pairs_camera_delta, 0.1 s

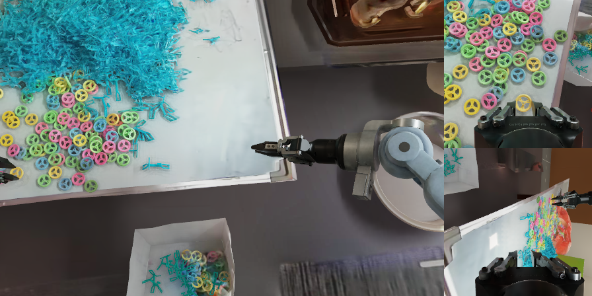R 75 3 1123, -88 -3 47, -44 -29 -85, 23. L -453 54 1179, 32 20 92, 37 87 -32, 26. Camera 1158, 0 -34 -94

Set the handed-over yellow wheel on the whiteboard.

R: position x=+0 y=+0 z=+0 grip=-1 | L: position x=+1 y=-7 z=-14 rotation rx=+0.4 ry=+0.0 rz=+0.0 grip=-7
